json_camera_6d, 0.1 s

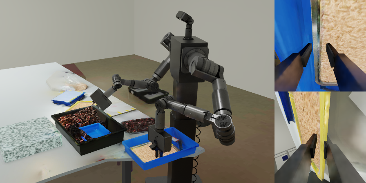R -353 127 2109, -71 57 41, 65 75 9, 11. L 115 348 1477, 0 94 34, -50 -30 81, 29. Camera 863, 0 -94 -34
{"right": {"position": [-0.353, 0.127, 2.109], "rotation": [0.253, -0.329, 0.910, 0.653, 0.752, 0.091], "gripper": 0.011}, "left": {"position": [0.115, 0.348, 1.477], "rotation": [-0.863, 0.172, -0.474, -0.504, -0.297, 0.811], "gripper": 0.029}}

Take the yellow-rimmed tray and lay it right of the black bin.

{"right": {"position": [-0.352, 0.126, 2.109], "rotation": [0.253, -0.329, 0.910, 0.650, 0.754, 0.092], "gripper": 0.022}, "left": {"position": [0.115, 0.348, 1.477], "rotation": [-0.863, 0.173, -0.474, -0.505, -0.297, 0.811], "gripper": 0.023}}
